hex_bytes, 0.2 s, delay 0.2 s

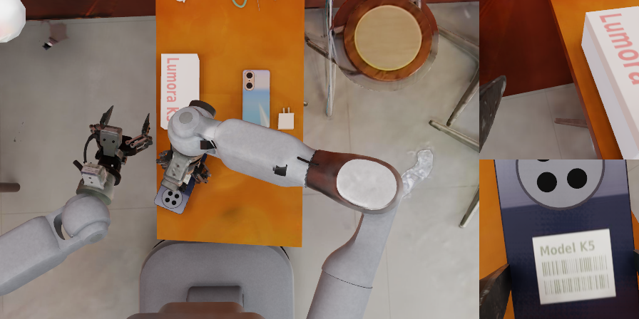R -148 1194 25, -18 94 -28, -92 -7 38, 78. L -263 1118 181, 18 49 85, 98 0 -21, 88. Camera 1254, 0 100 6, 100 0 0

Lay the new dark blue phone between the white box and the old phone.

7B081278F6C38DF8ED959800800800800800800015
